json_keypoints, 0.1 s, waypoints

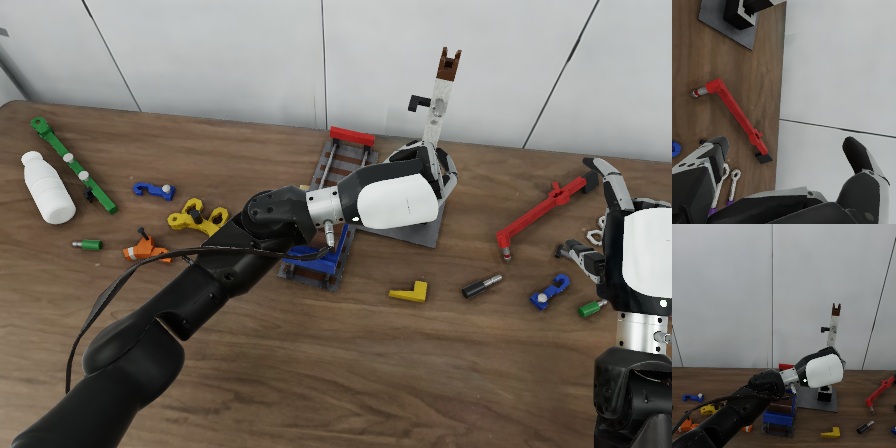R 529 -304 189, 75 27 -60, 61 6 79, 95, tips -15 93 180, -13 214 171, -12 129 110, -34 125 105, -51 127 109. L 602 -117 180, 94 -23 -25, -23 -97 2, 19, tips 51 136 169, 47 177 162, 41 132 105, 62 128 97, 78 128 96. Camera 170 -50 759, 46 6 -88, 12 -99 -1
{"right": {"points": [438.5, -336.0, 261.0, 494.1, -307.4, 143.6, 563.7, -300.2, 234.3], "thumb": [-15.2, 93.1, 179.7], "index": [-13.0, 214.5, 170.7], "middle": [-12.2, 129.0, 110.3], "ring": [-34.1, 125.1, 105.0], "little": [-50.8, 126.9, 108.9]}, "left": {"points": [489.0, -89.4, 209.8, 597.3, -135.8, 180.1, 606.3, -98.2, 179.3], "thumb": [51.4, 136.2, 168.8], "index": [47.3, 176.6, 162.4], "middle": [40.7, 131.8, 105.3], "ring": [62.2, 128.3, 97.1], "little": [77.8, 127.9, 95.8]}}

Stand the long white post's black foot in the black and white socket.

{"right": {"points": [438.8, -335.5, 261.8, 493.1, -308.4, 142.8, 564.8, -299.6, 235.4], "thumb": [-15.1, 94.1, 179.8], "index": [-12.8, 213.6, 170.9]}, "left": {"points": [488.3, -90.5, 202.2, 598.7, -127.8, 172.0, 603.4, -108.4, 171.7], "thumb": [51.5, 135.6, 169.0]}}
